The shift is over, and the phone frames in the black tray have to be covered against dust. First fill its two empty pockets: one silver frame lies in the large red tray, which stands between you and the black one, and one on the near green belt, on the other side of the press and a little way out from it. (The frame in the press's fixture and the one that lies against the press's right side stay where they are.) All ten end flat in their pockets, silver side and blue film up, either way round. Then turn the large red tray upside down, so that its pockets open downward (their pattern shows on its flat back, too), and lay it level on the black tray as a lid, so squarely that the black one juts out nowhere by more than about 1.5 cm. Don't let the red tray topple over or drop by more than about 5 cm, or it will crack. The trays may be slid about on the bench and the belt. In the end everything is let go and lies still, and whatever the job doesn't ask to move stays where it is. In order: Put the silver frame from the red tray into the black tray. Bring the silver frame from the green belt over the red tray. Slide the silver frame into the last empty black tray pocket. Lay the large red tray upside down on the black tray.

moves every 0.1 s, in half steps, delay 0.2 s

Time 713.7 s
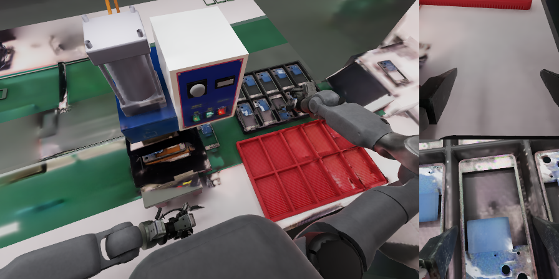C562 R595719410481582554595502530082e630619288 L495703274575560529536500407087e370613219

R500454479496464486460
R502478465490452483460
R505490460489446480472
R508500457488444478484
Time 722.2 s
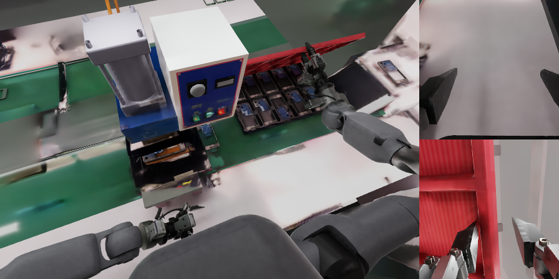C562 R594640425469477592504403477039e636619275 L495703274575560529536500407087e370613219

R536548425484502499500
R526570432480502496500
R520580437479502494500
R517584440478500496500
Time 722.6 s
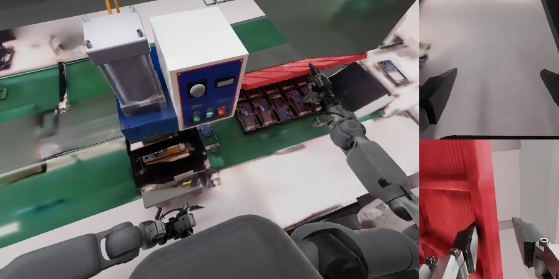C562 R600652410471490595504401490039e640646249 L495703274575560529536500407087e370613219

R515588448478500496500
R515592454479500494500
R512596460479500494500
R510598465479500494500
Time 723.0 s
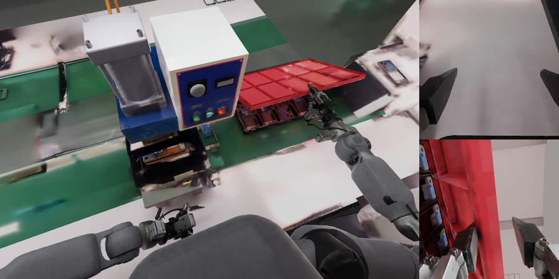C562 R604671399471506595499400506039e639647238 L495703274575560529536500407087e370613219

R506602471479500494500
R507604475479500494500
R505590483483500495500
R503574488485500496500
